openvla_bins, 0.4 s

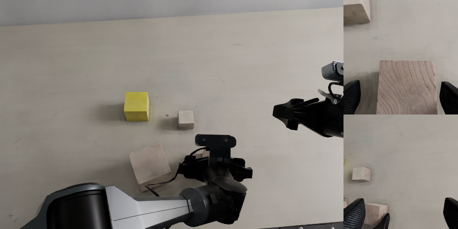R 249 -3 553, -32 -11 94, 94 10 33, 85. L 99 115 693, 2 -14 99, 100 5 -2, 85. Camera 705, 0 -45 -89

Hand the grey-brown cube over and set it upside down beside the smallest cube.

128 128 128 128 128 128 220 128 128 128 127 130 129 73
